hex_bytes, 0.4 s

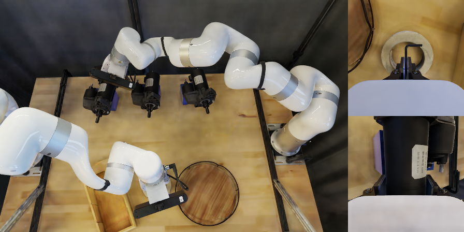R -307 900 593, -48 87 -11, -88 -47 11, 63. L -80 938 164, 1 100 0, -95 1 -30, 3. Camera 998, -1 90 43, 100 1 0

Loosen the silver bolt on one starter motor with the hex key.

800800800800800800C1E81A81497E7FF7FD7F4FF4
